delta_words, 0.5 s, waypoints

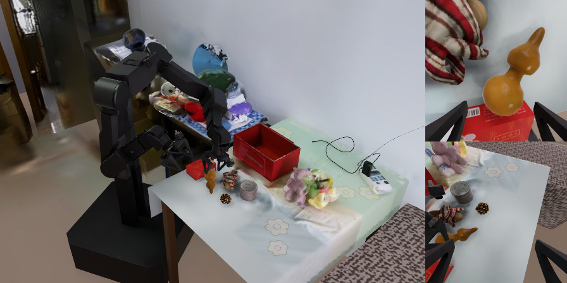R -117 1026 1349, 73 58 -36, -45 0 -90, 99. L 0 1168 1473, -24 96 -15, -74 -29 -61, 78. Camera 1230, 0 56 83, 100 0 0

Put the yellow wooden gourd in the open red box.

L left 9 down 30 near 5 tipaway 0 open 1
